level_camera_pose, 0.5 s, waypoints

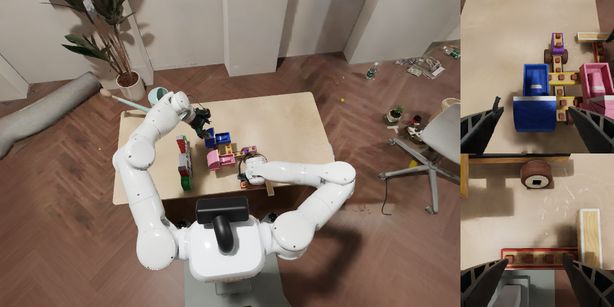R 85 1220 495, -3 96 26, 99 0 13, 62. L -124 1067 688, 46 88 8, 16 0 -99, 75. Camera 1304, -2 89 46, 100 2 0
R521805374497596526599500513062 L469767422546588508516500401075

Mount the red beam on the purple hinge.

R515808373497597526599500513065 L468770423549587508516500401076
